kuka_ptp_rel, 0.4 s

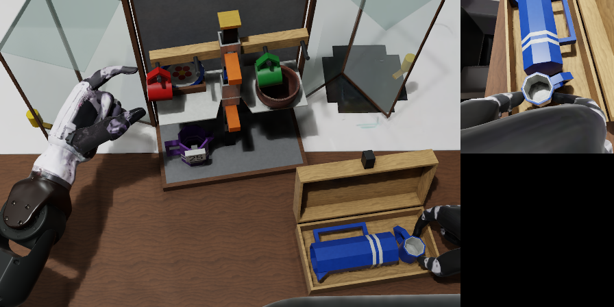R joints -16 -42 10 -23 -30 24 57, 367 -227 39, -12 65 -75, 99 5 -12, 30, tips -26 89 164, -28 143 171, -36 102 114, -47 103 106, -63 105 95. L joints -30 39 -25 1 -56 3 7, 517 186 228, 17 -92 36, 97 22 11, 54, tips 15 98 155, 12 171 153, 27 113 100, 43 111 100, 65 111 101. Camera 97 54 858, 46 0 -89, 1 -100 0

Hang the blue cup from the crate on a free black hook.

R: PTP_REL {A1 -2.60, A2 -1.41, A3 -3.21, A4 -2.59, A5 4.94, A6 -6.67, A7 3.46}
R: GRIP(14.5)
L: GRIP(58.0)
